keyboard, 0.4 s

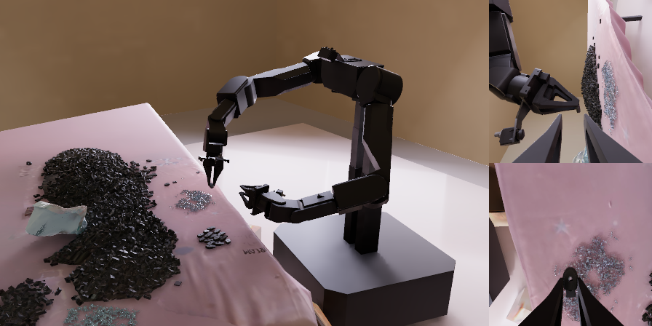R -117 696 1704, -10 97 -23, -96 -15 -23, 15. L -6 708 1663, -70 -12 71, -11 99 5, 23. Camera 791, 0 34 94, 100 0 0

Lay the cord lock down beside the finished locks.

R> d6 f8 s32 i4 e7 j4 x15 L> d38 r3 s7
